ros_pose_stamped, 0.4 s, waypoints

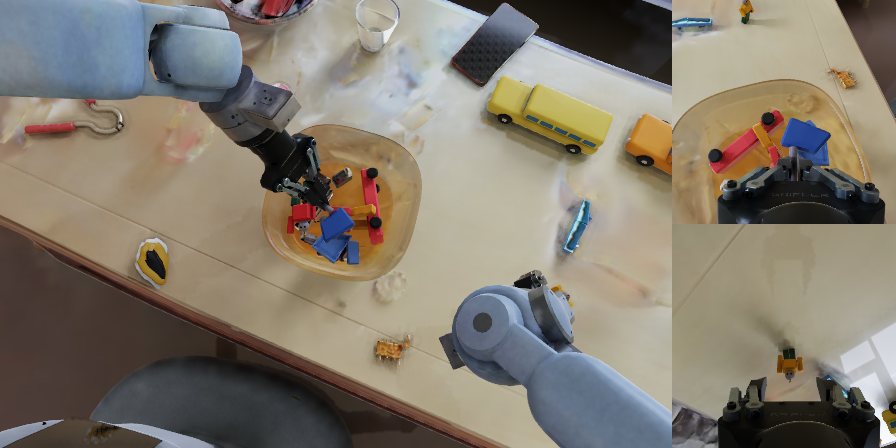R 379 -453 100, 34 -47 -82, 81 59 0, 56. L 435 -95 116, -19 -52 -83, -94 34 0, 8. Camera 205 -155 869, 26 4 -96, 24 -97 2
right_pose: {position: {x: 0.3788, y: -0.4531, z: 0.1003}, orientation: {x: 0.432, y: 0.850, z: -0.139, w: 0.269}}
right_gripper: {position: 0.0558}
left_pose: {position: {x: 0.4349, y: -0.0952, z: 0.1161}, orientation: {x: 0.549, y: -0.783, z: 0.167, w: 0.240}}
left_gripper: {position: 0.0082}

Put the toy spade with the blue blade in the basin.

right_pose: {position: {x: 0.3787, y: -0.4531, z: 0.1002}, orientation: {x: 0.432, y: 0.850, z: -0.139, w: 0.269}}
right_gripper: {position: 0.0570}
left_pose: {position: {x: 0.4149, y: -0.1344, z: 0.1120}, orientation: {x: 0.445, y: -0.846, z: 0.137, w: 0.259}}
left_gripper: {position: 0.0000}
